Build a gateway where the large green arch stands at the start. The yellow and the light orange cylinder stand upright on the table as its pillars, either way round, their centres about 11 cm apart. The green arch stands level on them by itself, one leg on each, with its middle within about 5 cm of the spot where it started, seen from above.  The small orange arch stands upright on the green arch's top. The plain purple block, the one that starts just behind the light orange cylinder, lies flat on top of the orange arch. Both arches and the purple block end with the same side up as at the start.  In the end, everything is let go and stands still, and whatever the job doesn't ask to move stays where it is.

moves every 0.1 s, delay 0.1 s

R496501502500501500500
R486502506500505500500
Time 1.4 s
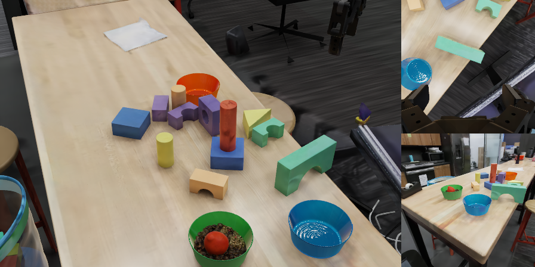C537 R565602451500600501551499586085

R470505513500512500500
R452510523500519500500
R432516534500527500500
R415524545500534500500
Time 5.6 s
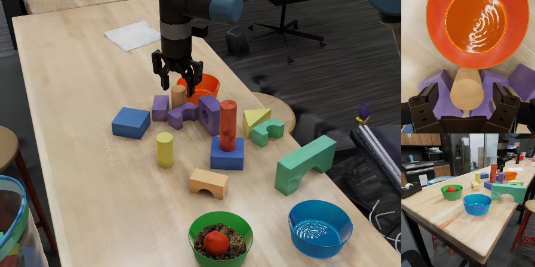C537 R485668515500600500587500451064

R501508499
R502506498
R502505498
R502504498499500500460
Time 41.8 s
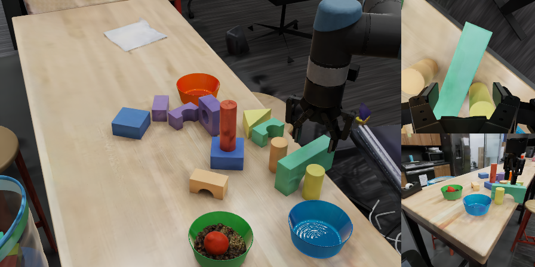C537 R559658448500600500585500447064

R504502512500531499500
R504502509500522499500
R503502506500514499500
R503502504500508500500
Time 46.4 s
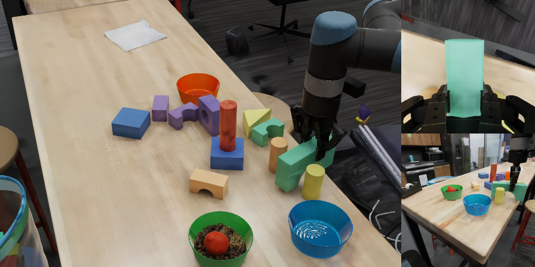C537 R561666452501600500563500422029

R500475500
R500475500
R500475500
R500475500
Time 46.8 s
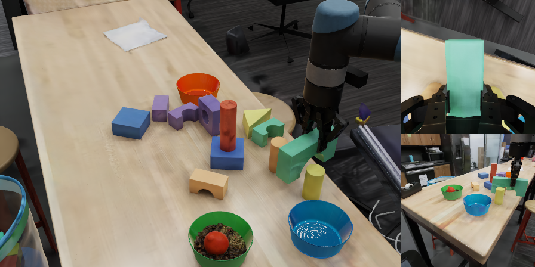C537 R561660452501600500563500422029

R500475500
R500475500
R500475500
R500475500
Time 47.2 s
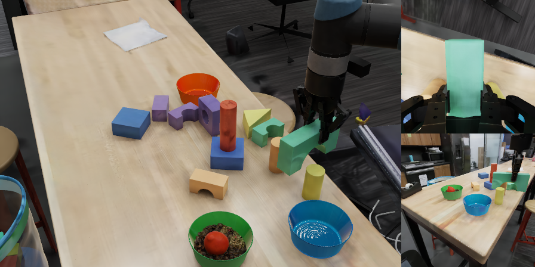C537 R561654452501600500563500422029

R500475500
R500481500
R500487500
R500493500
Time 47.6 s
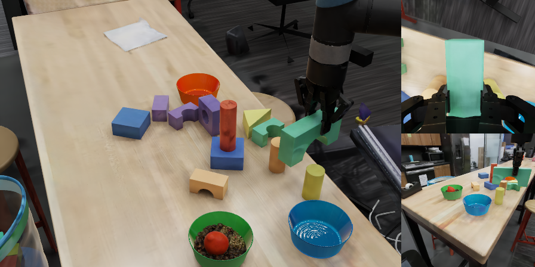C537 R561649452501600500563500422029

R500496500
hold
hold
hold
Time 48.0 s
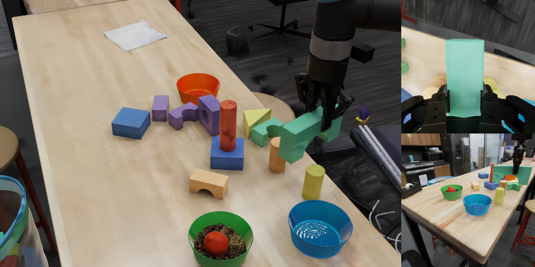C537 R561647452501600500563500422029

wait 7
R500502500500499500490
R499501499500496500490
R498500499500491500490
R497500499500485500490
R495499498500479500490
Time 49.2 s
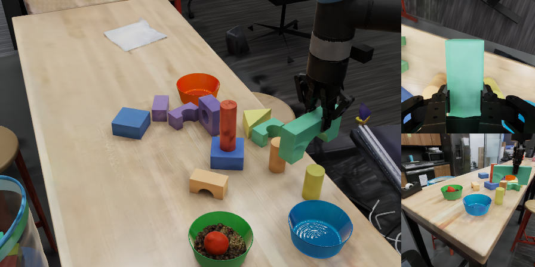C537 R561647452500600500565500424029

R493498498500474500490
R491497498500468500490
R489496498500464500490
R487496497500460501490
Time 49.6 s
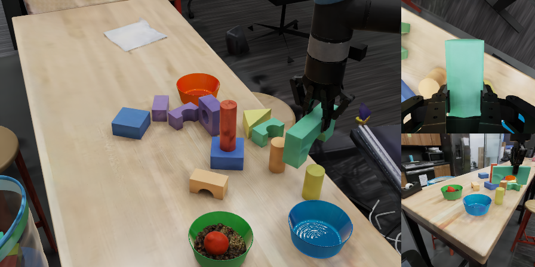C537 R559647452501600500579500439029

R486496497500457501490
R486496497500455501490
R485496496500453500490
R485496496500453500490
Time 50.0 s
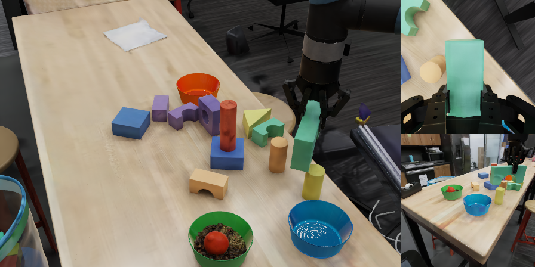C537 R557647451500600500595500469029

R485496496500453500490
R485496496500454500490
R486496496500456501490
R486496496500458501490
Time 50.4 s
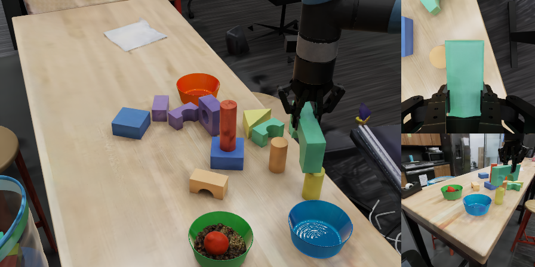C537 R554647450501600500600499508029

R487496497500461501490
R488497497500465500490
R490497497500470500490
R492497497500476500490
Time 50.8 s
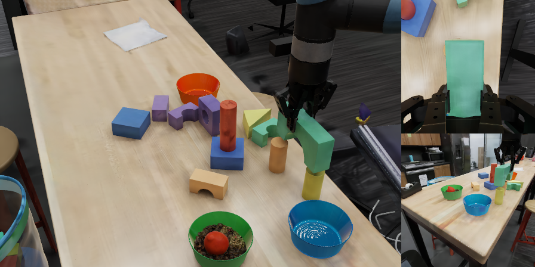C537 R551647450500600500590499543029

R493497498500483500490
R495497498500489501490
R496497499500494501490
R497497499500497501490
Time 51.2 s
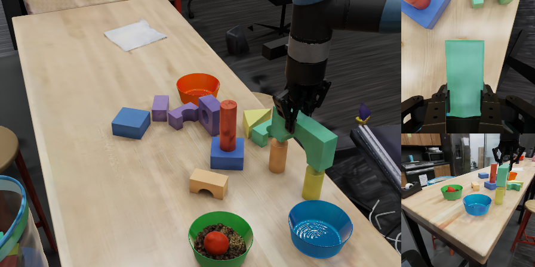C537 R550647449501600500584499554029

R498497499
R498498499
R498498499
R499498500
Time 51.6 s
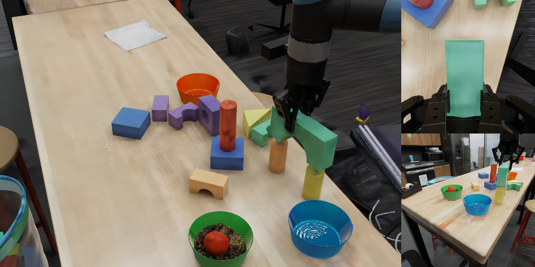C537 R549646449500600500583500556029

hold
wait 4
R500506500
R500512500
R500514500
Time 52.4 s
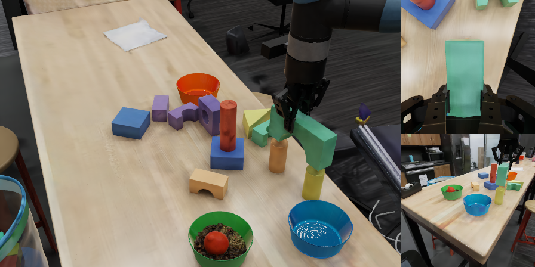C537 R549646449500600500583500556029

R501515500
R501514500
R501511500
R501509500
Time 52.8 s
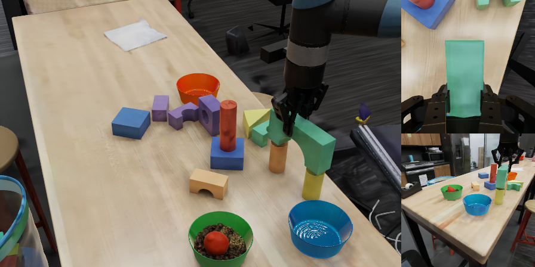C537 R549649449499600500583500556029

R501508500
R501507500
R502506500
R502505500
